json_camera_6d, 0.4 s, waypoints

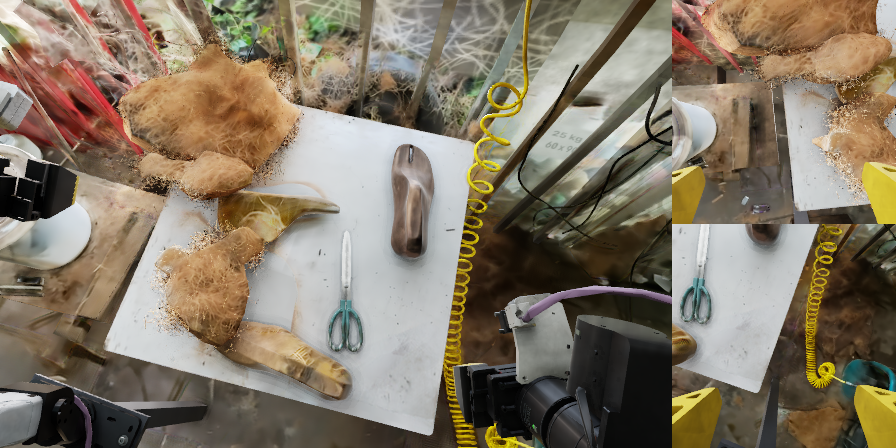R 196 166 492, -3 -5 100, 99 -12 2, 79. L -365 -61 515, 16 -10 98, 95 29 -12, 94. Camera 762, 0 -38 -93
{"right": {"position": [0.196, 0.166, 0.492], "rotation": [-0.119, -0.992, -0.052, 0.993, -0.120, 0.022], "gripper": 0.079}, "left": {"position": [-0.365, -0.061, 0.515], "rotation": [0.269, -0.953, -0.140, 0.950, 0.286, -0.123], "gripper": 0.094}}

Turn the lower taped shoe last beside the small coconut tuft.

{"right": {"position": [0.084, 0.183, 0.548], "rotation": [-0.550, -0.830, -0.094, 0.821, -0.558, 0.124], "gripper": 0.078}, "left": {"position": [-0.365, -0.060, 0.515], "rotation": [0.269, -0.953, -0.140, 0.950, 0.286, -0.123], "gripper": 0.094}}
